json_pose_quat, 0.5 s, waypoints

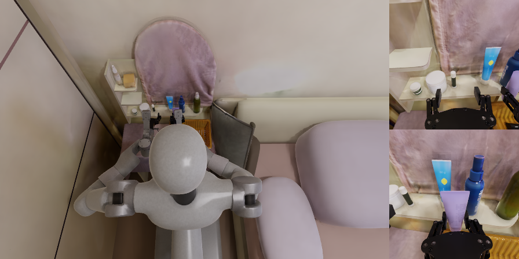R 561 65 56, 95 17 -27, 18 -98 0, 34. L 533 205 95, 97 0 -26, 1 -100 1, 68. Camera -162 -22 1141, 50 -2 -87, -1 -100 2
{"right": {"position": [0.561, 0.065, 0.056], "rotation": [0.053, -0.793, -0.073, -0.603], "gripper": 0.034}, "left": {"position": [0.533, 0.205, 0.095], "rotation": [0.002, 0.794, 0.005, 0.608], "gripper": 0.068}}

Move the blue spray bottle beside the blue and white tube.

{"right": {"position": [0.576, 0.141, 0.056], "rotation": [0.082, -0.788, -0.106, -0.601], "gripper": 0.019}, "left": {"position": [0.524, 0.240, 0.098], "rotation": [-0.001, 0.793, 0.007, 0.609], "gripper": 0.070}}
